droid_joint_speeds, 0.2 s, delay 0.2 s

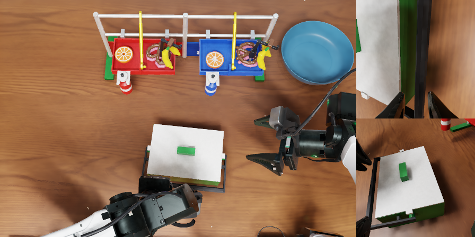R joints -8 79 45 -50 -64 -73, 242 -136 156, 18 88 -44, 94 -28 -19, 87. L joints -68 62 34 -43 -22 30, 144 77 88, 47 -12 -87, -88 5 -48, 21. Camera 28 32 901, 33 1 -94, 1 -100 -1

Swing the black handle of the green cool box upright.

[0.00, 0.00, 0.00, 0.00, 0.00, 0.00, 0.03, 0.02, 0.00, 0.00, 0.01, 0.00, 0.03, 0.78]
